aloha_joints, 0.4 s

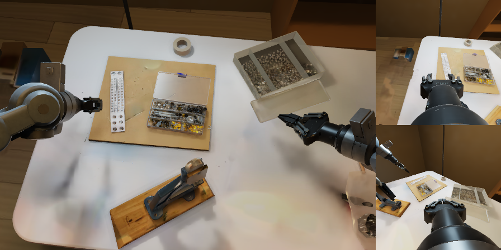R joints -144 -11 87 102 72 -3 -21, 523 -244 149, 55 62 -56, 74 -67 0, 3. L joints 145 26 -101 -108 -130 26 -49, 549 280 123, 50 0 -87, 1 -100 1, 66. Camera 121 -19 925, 43 2 -90, 5 -100 0
[2.538, 0.453, -1.756, -1.884, -2.271, 0.453, -0.863, 0.64, -2.506, -0.198, 1.513, 1.772, 1.249, -0.050, -0.363, 0.03]

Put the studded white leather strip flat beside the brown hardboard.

[2.544, 0.555, -1.748, -1.791, -2.335, 0.438, -0.891, 0.62, -2.534, -0.288, 1.513, 1.707, 1.273, -0.019, -0.364, 0.02]
